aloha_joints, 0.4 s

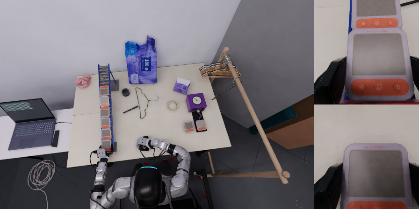R joints -58 -23 69 6 46 31 18, 259 104 20, 8 75 -66, 99 -11 -1, 70. L joints 38 47 17 -19 -49 6 -1, 229 336 65, 91 12 -39, 12 -99 -3, 70. Camera 57 -45 1145, 42 3 -91, 4 -100 -2
[0.655, 0.814, 0.304, -0.334, -0.863, 0.102, -0.015, 0.84, -1.021, -0.405, 1.208, 0.111, 0.799, 0.549, 0.321, 0.84]

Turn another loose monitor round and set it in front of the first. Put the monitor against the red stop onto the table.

[0.820, 1.090, 0.704, -0.578, -1.372, 0.555, 0.177, 0.69, -0.966, -0.662, 0.997, -0.287, 1.078, 0.802, 0.018, 0.69]
